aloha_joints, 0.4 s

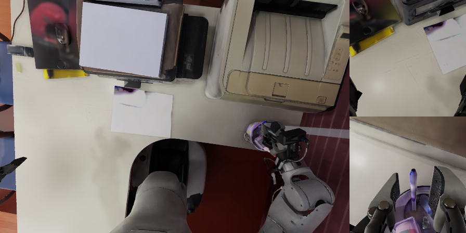R joints -113 -67 124 -120 -46 -31 52, 350 -383 147, 73 27 -62, 30 -95 -6, 36. L joints 120 -64 -163 -128 -4 -42 -80, 259 446 359, 76 -33 -55, -40 -92 -1, 121. Camera 438 -35 747, -14 3 -99, 8 -100 -5
[2.101, -1.114, -2.849, -2.237, -0.062, -0.728, -1.396, 1.00, -1.969, -1.168, 2.161, -2.087, -0.809, -0.540, 0.899, 0.29]

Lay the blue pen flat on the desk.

[2.101, -1.114, -2.849, -2.237, -0.062, -0.728, -1.396, 1.00, -1.942, -1.185, 2.109, -2.028, -0.874, -0.554, 0.846, 0.29]
